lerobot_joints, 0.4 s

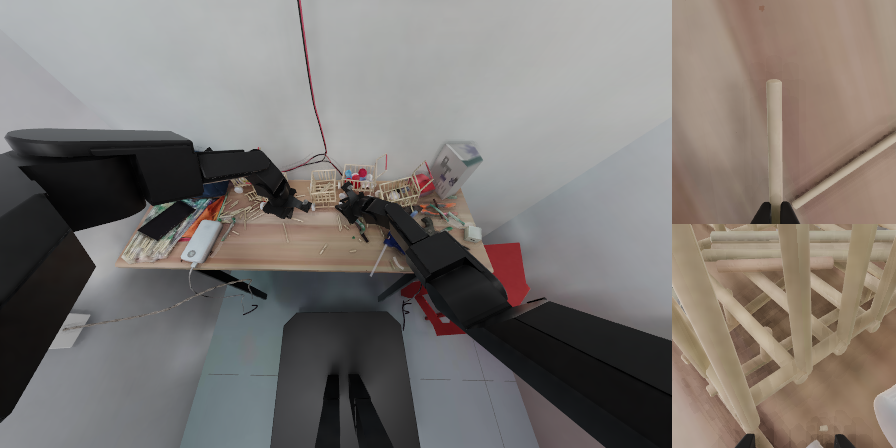R joints -26 3 26 -50 -3 32 11, 633 10 22, 53 66 -53, 78 -62 1, 28. L joints 67 -29 -102 64 24 -55 -24, 562 188 62, -3 -10 -99, -93 36 -1, 3. Torso joints 34. Base. Camera 218 27 608, 49 0 -87, -1 -100 0
{"right_j1.pos": -26.2, "right_j2.pos": 3.2, "right_j3.pos": 25.8, "right_j4.pos": -49.6, "right_j5.pos": -2.8, "right_j6.pos": 31.6, "right_j7.pos": 11.5, "right_grip.pos": 28, "left_j1.pos": 66.5, "left_j2.pos": -29.2, "left_j3.pos": -101.6, "left_j4.pos": 64.5, "left_j5.pos": 24.4, "left_j6.pos": -55.3, "left_j7.pos": -23.8, "left_grip.pos": 3, "t1.pos": 33.9, "forward.pos": 0.0, "left.pos": 0.0, "turn_left.pos": 0.0}

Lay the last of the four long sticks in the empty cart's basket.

{"right_j1.pos": -26.2, "right_j2.pos": 3.2, "right_j3.pos": 25.8, "right_j4.pos": -49.6, "right_j5.pos": -2.8, "right_j6.pos": 31.6, "right_j7.pos": 11.5, "right_grip.pos": 23, "left_j1.pos": 66.8, "left_j2.pos": -29.3, "left_j3.pos": -101.2, "left_j4.pos": 64.8, "left_j5.pos": 24.7, "left_j6.pos": -55.3, "left_j7.pos": -23.8, "left_grip.pos": 1, "t1.pos": 33.9, "forward.pos": 0.0, "left.pos": 0.0, "turn_left.pos": 0.0}
